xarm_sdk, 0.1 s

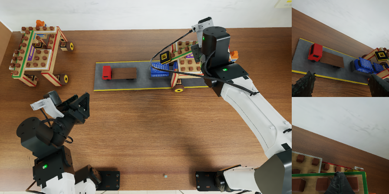R 485 -178 268, 89 -18 -43, 4 -89 45, 0. L 272 265 236, 93 -27 -25, -9 -83 55, 60. Camera 60 36 785, 36 1 -93, 0 -100 -1
right.set_servo_cartesian([485.0, -178.1, 267.7, 133.4, -51.6, 42.1])
right.set_gripper_position(0)
left.set_servo_cartesian([272.2, 264.5, 235.6, 114.3, -52.7, 54.4])
left.set_gripper_position(541)

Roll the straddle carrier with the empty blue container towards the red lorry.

right.set_servo_cartesian([486.9, -179.9, 259.1, 132.9, -49.8, 41.6])
left.set_servo_cartesian([272.3, 264.6, 235.9, 114.3, -52.7, 54.3])
left.set_gripper_position(545)
